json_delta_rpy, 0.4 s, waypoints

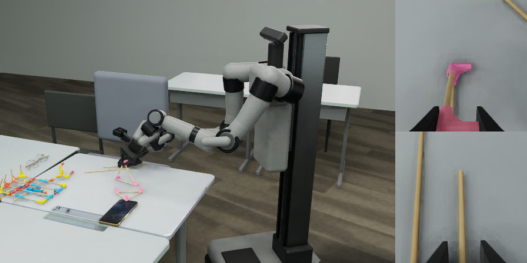R 622 -252 12, 84 -5 -54, -6 -100 0, 21. L 613 -91 89, 41 -41 -82, -71 -70 -1, 23. Base. Camera 739 1604 832, -23 -91 -34, -97 24 0

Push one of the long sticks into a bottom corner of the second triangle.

{"right": {"position": {"x": 0.4, "y": 1.6, "z": 0.6}, "rotation": {"roll": 0.2, "pitch": -0.3, "yaw": 0.0}, "grip": 0.00}, "left": {"position": {"x": -1.4, "y": 0.8, "z": -1.7}, "rotation": {"roll": 0.0, "pitch": 0.4, "yaw": -0.1}, "grip": 0.00}, "base": {"forward": -0.1, "left": -0.3, "turn_left": 0.0}}
